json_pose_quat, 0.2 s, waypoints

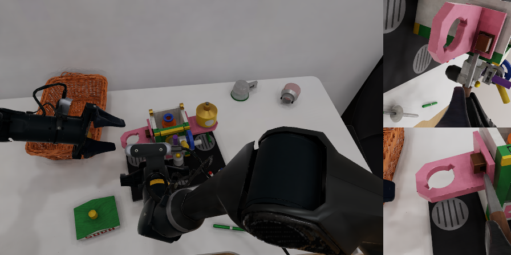R 343 49 132, 83 10 -54, 7 -99 -8, 12. L 398 134 172, 14 -85 -50, 29 -45 84, 66. Camera 8 -5 695, 60 -7 -80, -11 -99 0
{"right": {"position": [0.343, 0.049, 0.132], "rotation": [0.053, -0.879, -0.009, -0.474], "gripper": 0.012}, "left": {"position": [0.398, 0.134, 0.172], "rotation": [0.498, 0.852, 0.162, -0.013], "gripper": 0.066}}

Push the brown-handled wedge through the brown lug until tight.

{"right": {"gripper": 0.000}, "left": {"rotation": [0.500, 0.850, 0.162, -0.014], "gripper": 0.065}}
